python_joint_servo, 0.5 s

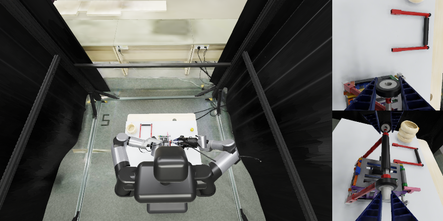R joints -59 -69 102 -100 158 23 97, 294 -81 177, 14 87 -48, 96 0 28, 15. L joints -66 38 -86 -120 39 98 -105, 298 118 169, 34 26 -90, 94 -1 35, 36. Camera 40 -1 1440, 42 -1 -91, -2 -100 1
right.servo_j([-1.027, -1.197, 1.780, -1.749, 2.752, 0.403, 1.698])
right.gripper.move(0.015)
left.servo_j([-1.153, 0.660, -1.497, -2.100, 0.675, 1.705, -1.826])
left.gripper.move(0.036)

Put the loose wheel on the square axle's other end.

right.gripper.move(0.000)
left.servo_j([-1.191, 0.648, -1.529, -2.091, 0.702, 1.686, -1.859])
left.gripper.move(0.000)
